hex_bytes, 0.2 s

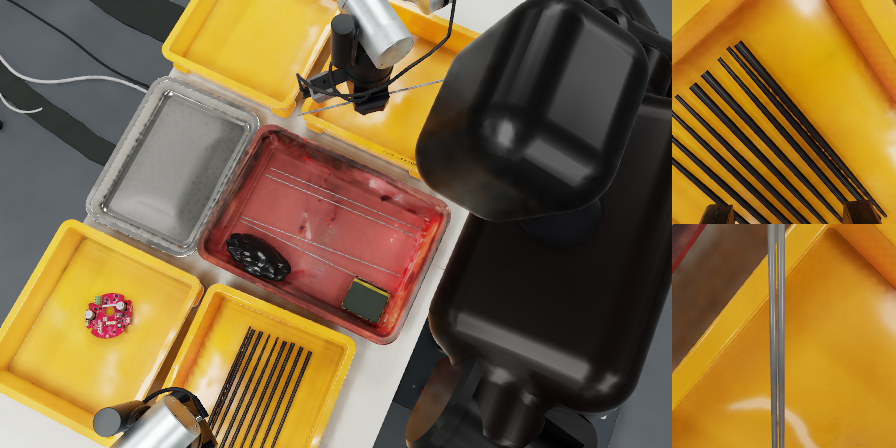R 53 948 467, -1 100 -1, -25 1 97, 4. L -233 950 -121, 0 100 0, -52 0 86, 44. Camera 1104, 0 97 22, 100 0 0

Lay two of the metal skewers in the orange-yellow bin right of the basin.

6799AA93A7FF807663FFF800800800800800800001
